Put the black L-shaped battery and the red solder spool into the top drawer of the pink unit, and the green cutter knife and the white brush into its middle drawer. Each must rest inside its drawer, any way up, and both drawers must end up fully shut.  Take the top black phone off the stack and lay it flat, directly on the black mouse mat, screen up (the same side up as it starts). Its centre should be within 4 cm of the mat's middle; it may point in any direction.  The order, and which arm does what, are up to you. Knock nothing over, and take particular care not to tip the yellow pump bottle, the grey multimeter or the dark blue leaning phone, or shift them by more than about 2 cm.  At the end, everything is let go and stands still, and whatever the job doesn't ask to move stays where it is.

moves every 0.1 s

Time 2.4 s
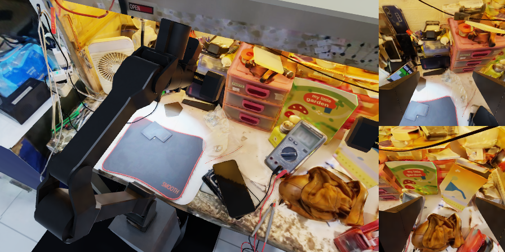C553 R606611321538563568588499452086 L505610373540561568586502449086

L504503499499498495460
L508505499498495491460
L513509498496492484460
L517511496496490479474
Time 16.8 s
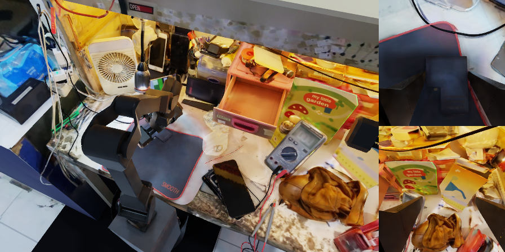C553 R606611321538563568588499452086 L467678376469590530569500572066

L500500500500500500488
L500500500500500500488
L500500500500500500488
L500500500500500500494
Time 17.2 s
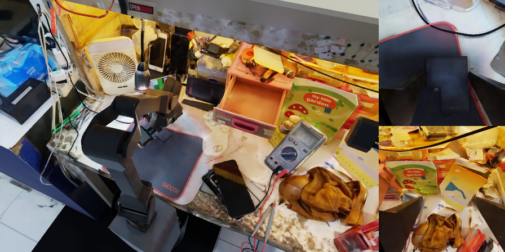C553 R606611321538563568588499452086 L467678376469590530569500572065

L500500500500500500494
L500500500500500500494
L500500500500500500504
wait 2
L502490498
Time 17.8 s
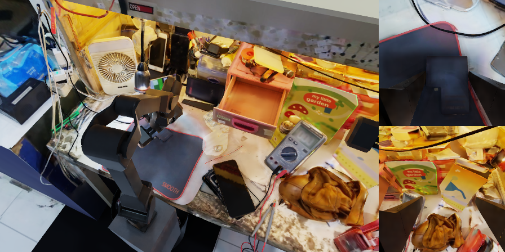C553 R606611321538563568588499452086 L467677376469590530569500572065

L504480496
L510475490501508500500
L515475483501514501500
L520478478501519501500
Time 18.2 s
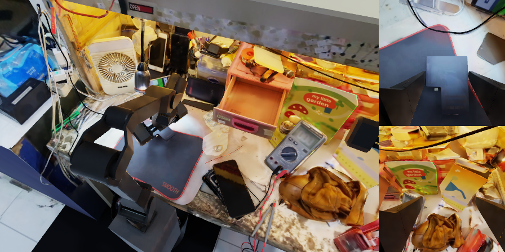C553 R606611321538563568588499452086 L472668372472590535578500563065

L522479475502521501500
L526475472503525501500
L530470471504529501500
L530466477505527501500
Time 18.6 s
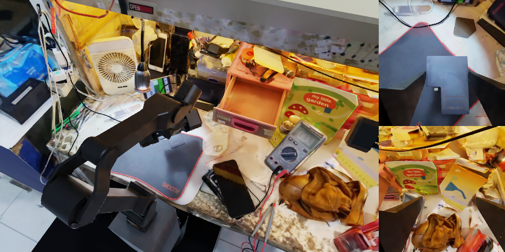C553 R606611321538563568588499452086 L483657361486587546595499532065

L529464484506524501500
L524465492505519500500
L520469496505515500500
L521464500506515500500
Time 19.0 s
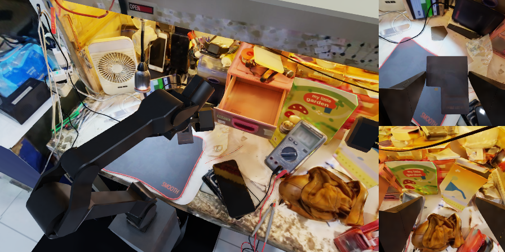C553 R606611321538563568588499452086 L493643358499584555600497506065

L524458502507517499500
L524456504507517499500
L523459504506516498500
L524463503506515498500
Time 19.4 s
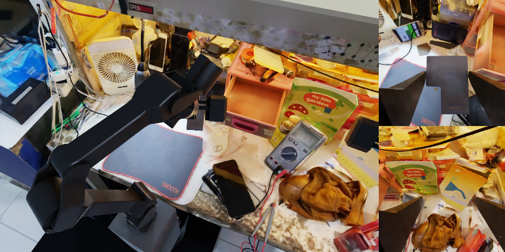C553 R606611321538563568588499452086 L502626360514578561598496483065

L525466504506514498500
L536471508509514497500
L547474511511514495500
L552484512511512494500
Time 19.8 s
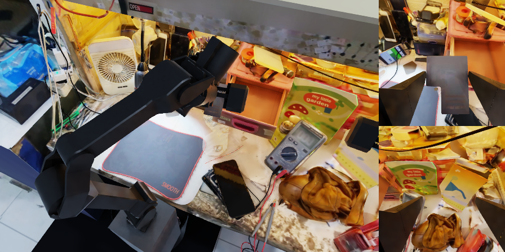C553 R606611321538563568588499452086 L517615364530569566593494464065

L552491513511510494500
L545499510508508496500
L539503506506507497500
L533510502503506498500
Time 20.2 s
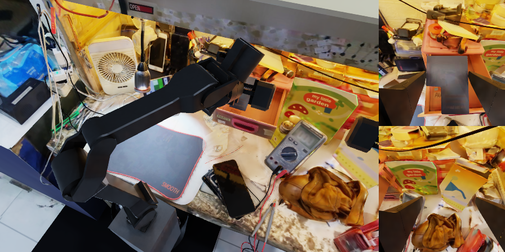C553 R606611321538563568588499452086 L535615368541559569588494453065

L530515499501505499500
L528519497500505500500
L528521496499505500500
L520522497497505502500
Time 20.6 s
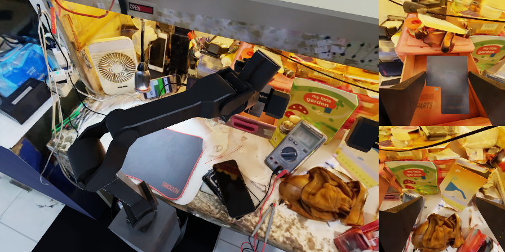C553 R606611321538563568588499452086 L546623367546560566585493447065

L512524497495504505500
L503524499494504507500
L499522500493505508500
L498519500494504507500
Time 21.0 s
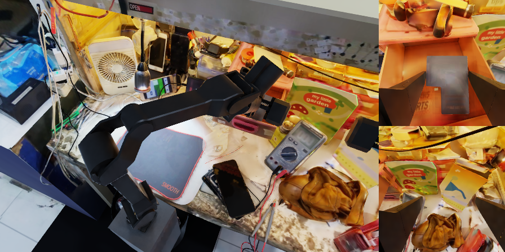C553 R606611321538563568588499452086 L547632367544569557582495443065

L499516500495503506500
L499509500497502503500
L500502500
hold
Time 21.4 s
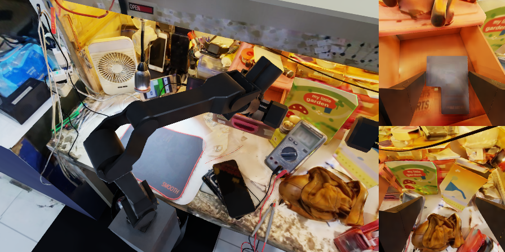C553 R606611321538563568588499452086 L547635367543573553581496441065

hold
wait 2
L500501500500500500514
L500500500500500500513
L499501500500500500508
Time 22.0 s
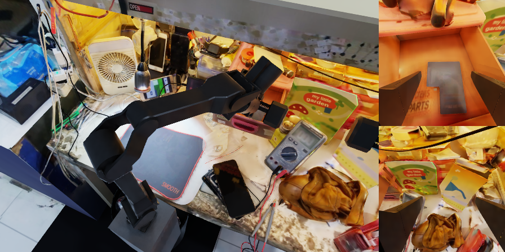C553 R606611321538563568588499452086 L547635367543573554581496441079

hold
hold
hold
hold
L496492498502500499500
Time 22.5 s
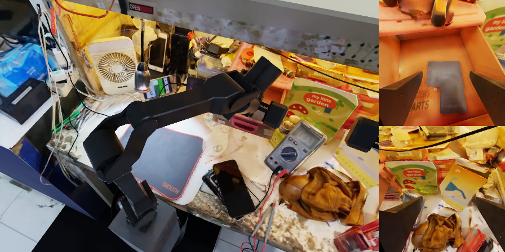C553 R606611321538563568588499452086 L547635366543572554581496441077

L492482496504501498500
L488478501509502494500
L487478506513503491500
L485479516516504488494
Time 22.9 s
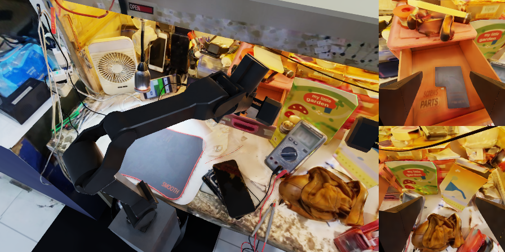C553 R606611321538563568588499452086 L542626368551560562578498438075

L485478523518505486494
L487484533516505488488
L489488539513505490494
L491493537510505492500
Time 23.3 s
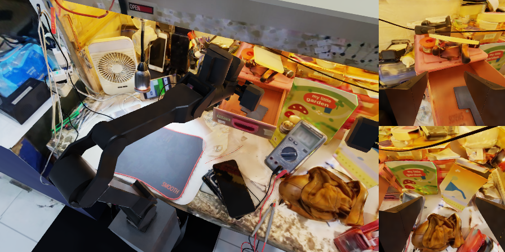C553 R606611321538563568588499452086 L537620381563537568574499433060

L493495531508505493500
L494496529506504494500
L494496530506504494500
L494496530506504494500
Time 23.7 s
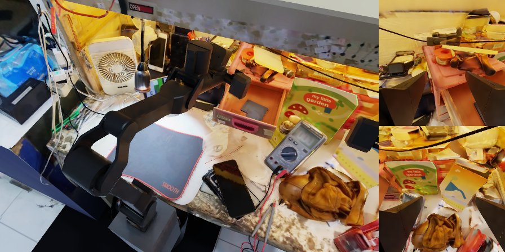C553 R606611321538563568588499452086 L534619393569525568570500429062

L494495529506504494500
L495496523505503496500
L496497517504502497500
L498498508
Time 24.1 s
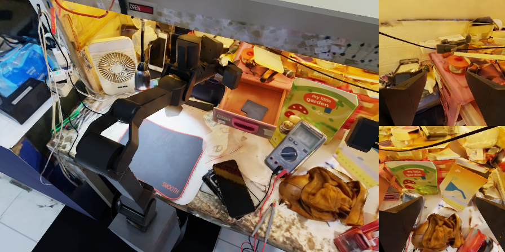C553 R606611321538563568588499452086 L531618402573518567567500426062

L500499503
hold
hold
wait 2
L507500500500502499500
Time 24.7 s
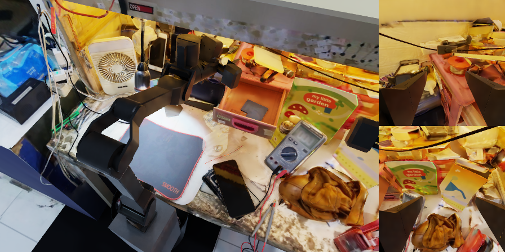C553 R606611321538563568588499452086 L532617402573517566567501426062

L515500500500504498500
L517500501501504499500
L516500501500504499500
L515500501500503499500
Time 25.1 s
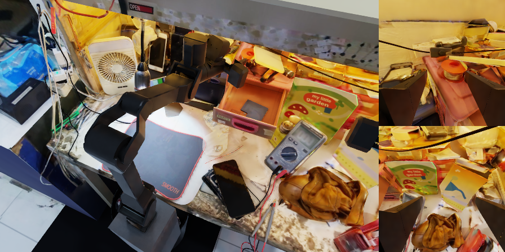C553 R606611321538563568588499452086 L538618403577516562563500422062

L514500501500503499500
L513500503
L513500503501502500500
L512500504
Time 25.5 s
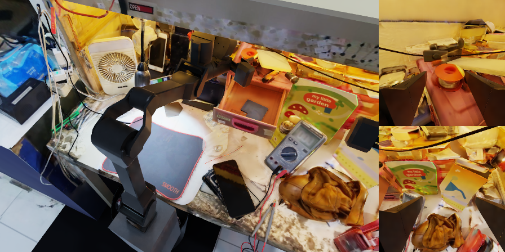C553 R606611321538563568588499452086 L543618404579515560561500421062

L510500505
L506500503
L502501501
hold
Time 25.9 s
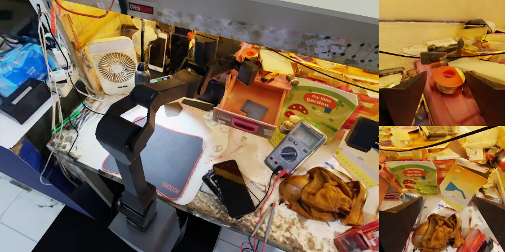C553 R606611321538563568588499452086 L545618405579515560560500420062

hold
hold
L499500500500500500495
L500500500500500500495
L500500500499500500490
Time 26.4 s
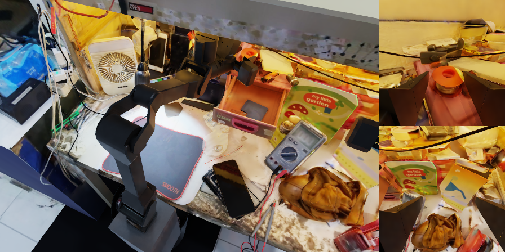C553 R606611321538563568588499452086 L545618405579515560560500420053

L500499500500500500490
L500500500500500500490
L500501500500500500490
L500500500500500500495
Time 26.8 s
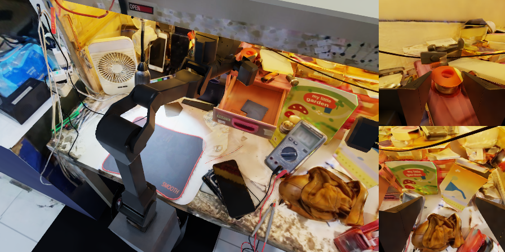C553 R606611321538563568588499452086 L545618405579515560561500420045

L500500500500500500490
L500500500500500500495
L500499500500500500495
L500500500500500500495
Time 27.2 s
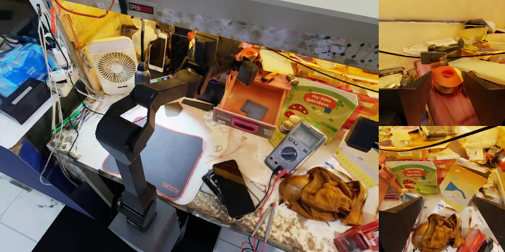C553 R606611321538563568588499452086 L545618405579515560561500420044

L500499500500500500505
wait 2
L494500497500498500500
L488499494500496500500
L485498492500496500500
L485499492500497500500
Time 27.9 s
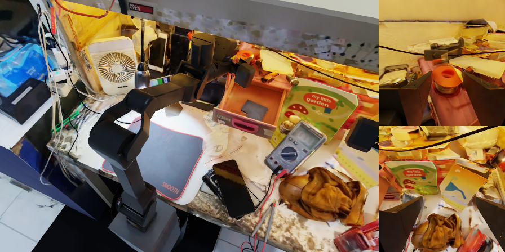C553 R606611321538563568588499452086 L541617402576515563564500423044

L484498491500497500500
L485498491500497500500
L486497488500497500500
L486496486500496500500
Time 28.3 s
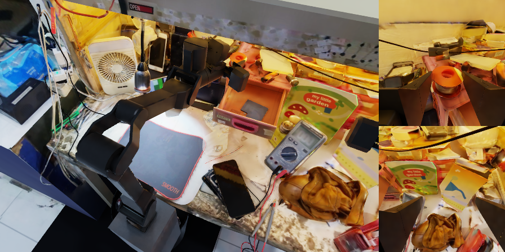C553 R606611321538563568588499452086 L536616398574515566567500425044

L487494481499496501500
L487493477499496502500
L486492472498495502500
L485492470498494502500
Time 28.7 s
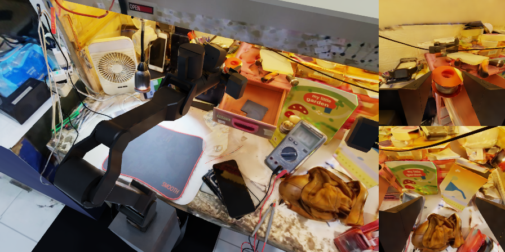C553 R606611321538563568588499452086 L530613388569518570571500430044

L492496470496494504500
L499503471493495506500
L514512474489496510500
L526520478486496513500
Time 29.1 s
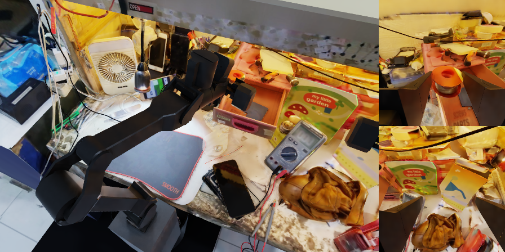C553 R606611321538563568588499452086 L533616377562534571576500435044

L531525481485497514500
L529527482485497514500
L519526486486497512500
L510526487488497510500
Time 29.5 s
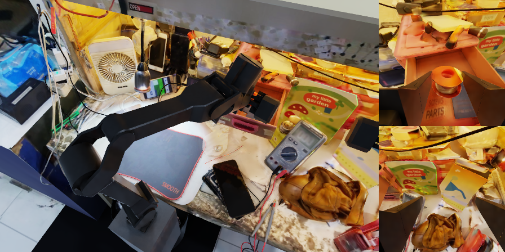C553 R606611321538563568588499452086 L543627370551558564578501438044

L504521491491497507500
L504516492494498505500
L502508497497499502500
L500502499
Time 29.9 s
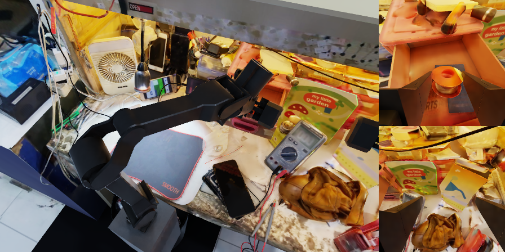C553 R606611321538563568588499452086 L544632368546565561580500440044

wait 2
L500502499
hold
L500501500500500500516
L500500501500499500516
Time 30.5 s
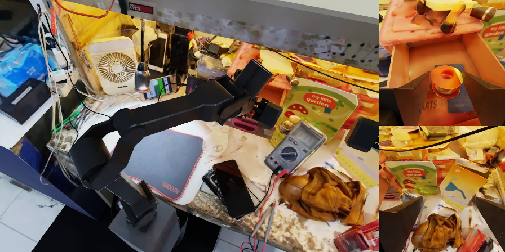C553 R606611321538563568588499452086 L544632368546565560580500440056

L500501500500500501510
hold
hold
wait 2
L498491499501501499500
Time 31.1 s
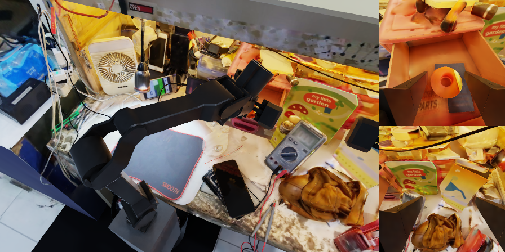C553 R606611321538563568588499452086 L544632368545565560580500440059

L497483499502503499500
L498482501505506496500
L499484503507508493500
L502485505511511489495
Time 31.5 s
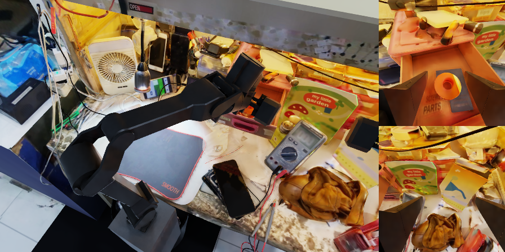C553 R606611321538563568588499452086 L543626368555557561574500433058

L504485506513514486495
L507487510513515486490
L509487512511516486490
L510489512509514488490
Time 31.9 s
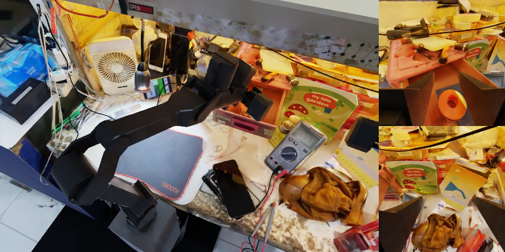C553 R606611321538563568588499452086 L546620373576534555559500419040

L510492512507512491500
L508496509504508494500
L506496507502506495500
L504498503501503497500
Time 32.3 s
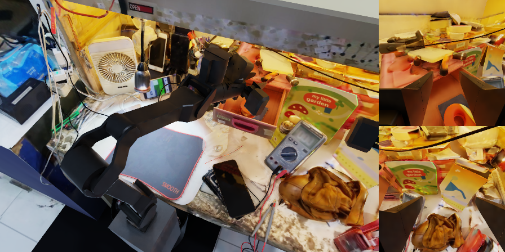C553 R606611321538563568588499452086 L549618376584524548550500413041

L501500501
hold
hold
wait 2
L504502503501501499495
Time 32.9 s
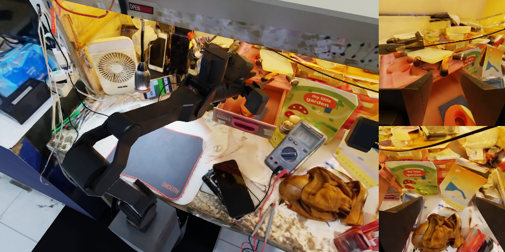C553 R606611321538563568588499452086 L550618377585523548549500413039

L508504506501502499495
L510507506500502499493
L510505505500502499500
L508503505
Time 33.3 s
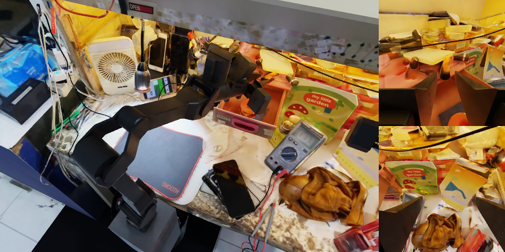C553 R606611321538563568588499452086 L553620379586522546547500412028

L508502505501501500500
L505501502
L501501501
hold
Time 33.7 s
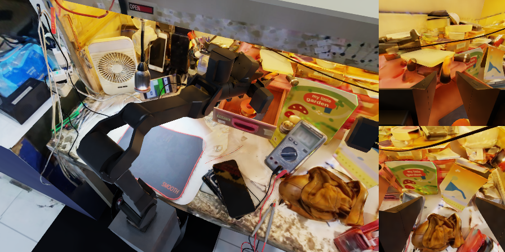C553 R606611321538563568588499452086 L555621380586522546547500412030

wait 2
L500500500500500500495
L500500500500500500495
L500500500500500500495
L500501500499500500495
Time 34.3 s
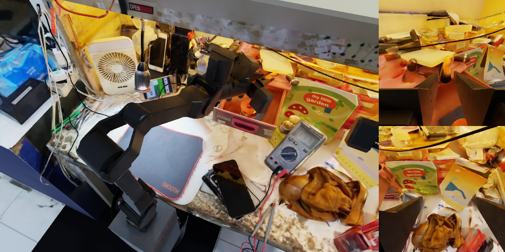C553 R606611321538563568588499452086 L555621380586522545547500411021

L500500500500500500495
L500500500500500500495
L500501500500500500495
L500500500500500500495
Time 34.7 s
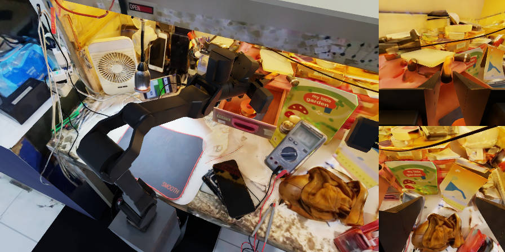C553 R606611321538563568588499452086 L555621380586522545547500411018

L500499500500500500507
hold
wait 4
L499501501500498500500
L498500501499495499500
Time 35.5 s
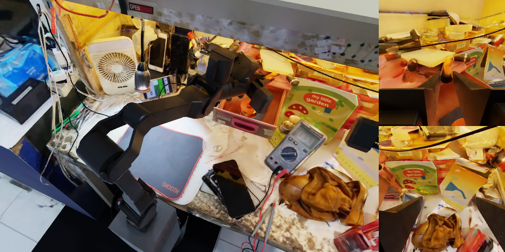C553 R606611321538563568588499452086 L554621380586522546547500412018

L497500501499492499500
L495501503500491500500
L495501504500490500500
L495500503500490500500
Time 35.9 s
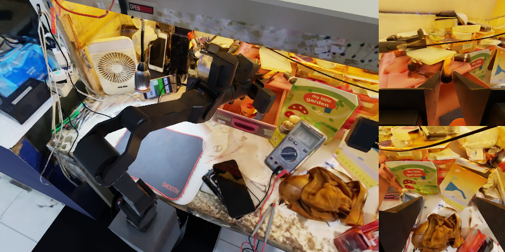C553 R606611321538563568588499452086 L553621380580522556558500418018

L495501503500491500500
L496500502500492500500
L497501501500495500500
hold
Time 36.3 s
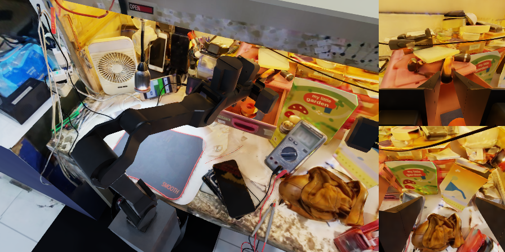C553 R606611321538563568588499452086 L552621381574522563565500424018

hold
hold
hold
L500500500500500500514
L500500500500500500514
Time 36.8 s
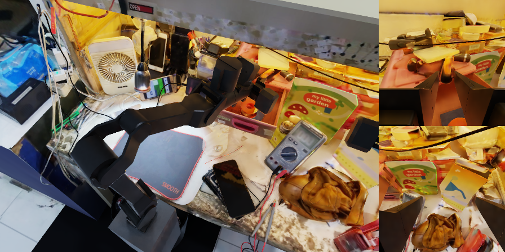C553 R606611321538563568588499452086 L552621381574521563565500424028

L500500500500500500509
hold
hold
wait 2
L493499491500500501500
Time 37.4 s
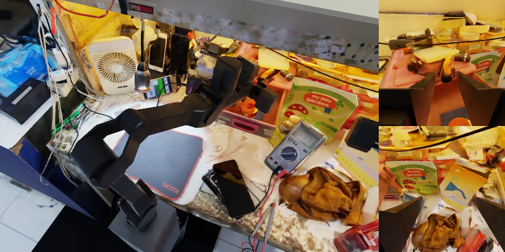C553 R606611321538563568588499452086 L551621380574522563565500424032

L486497482500500502500
L479497467
L475498457
L473499450499500500495
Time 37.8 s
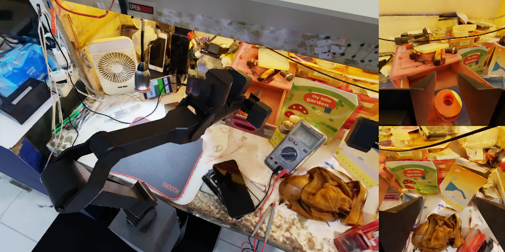C553 R606611321538563568588499452086 L543619366574523563565501424030

L473499449499501500495
L478503455497500503495
L482506461495500507495
L488511471491499511495
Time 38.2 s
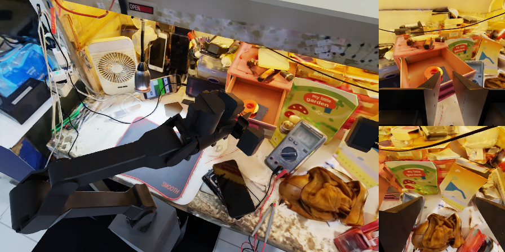C553 R606611321538563568588499452086 L536621348573531561564501423019

L493515478489499514495
L496520489491499511495
L497525496494500508495
L500521504497500504495
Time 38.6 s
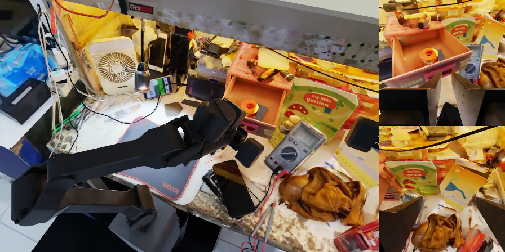C553 R606611321538563568588499452086 L534629344567547557565501424008

L503514508499499501495
L506506513500498500500
L507502515500497500495
L510499521500496500495
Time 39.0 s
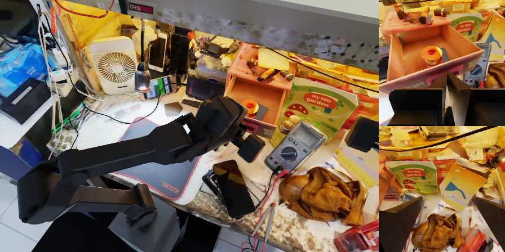C553 R606611321538563568588499452086 L536632350565548559567501426000

L513498526500496500500
L516500531500495500500
L517499534500494500496
L517499536500493500500
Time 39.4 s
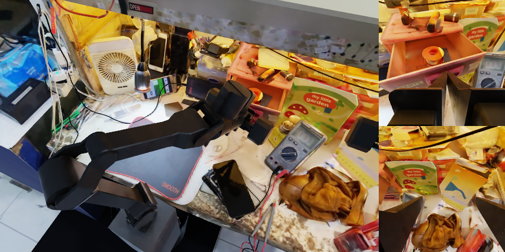C553 R606611321538563568588499452086 L542631362560548564572500431000

L518499535500494500500
L517500533500494500500
L516499532500494500500
L512500526500496500507
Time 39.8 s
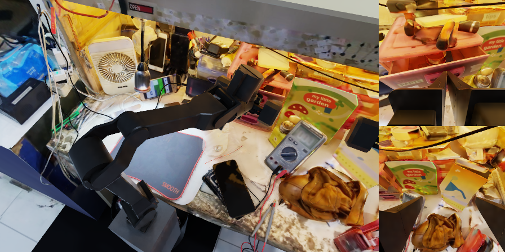C553 R606611321538563568588499452086 L548631375555548568578501437000

L509500519500497500500
L504500510
L501500503
hold
